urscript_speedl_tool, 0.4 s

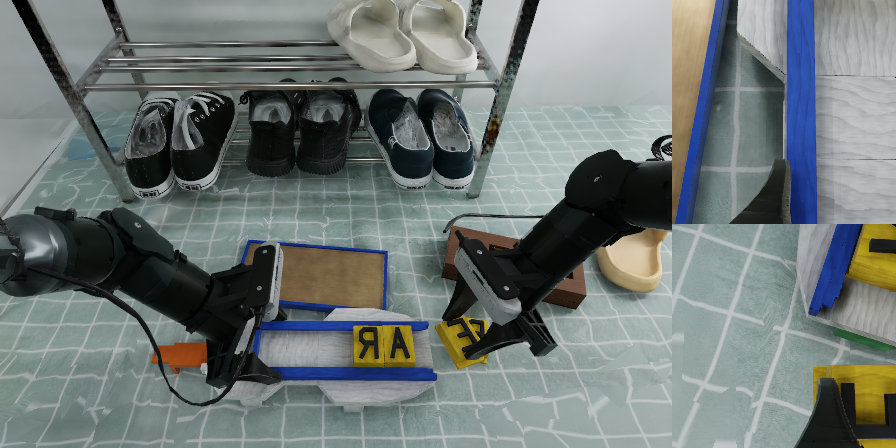R 152 451 251, -48 86 -16, -31 0 95, 47. L -79 467 244, 56 83 1, -1 2 -100, 74. Camera 527, 0 72 69, 100 0 0

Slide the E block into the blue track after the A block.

speedl(in_tool([0.017, -0.007, 0.014, -0.01, 0.00, 0.03]), a=5) # right
rq_move(245) # right
speedl(in_tool([0.000, 0.000, 0.000, 0.00, 0.00, 0.00]), a=5) # left
rq_move(120) # left
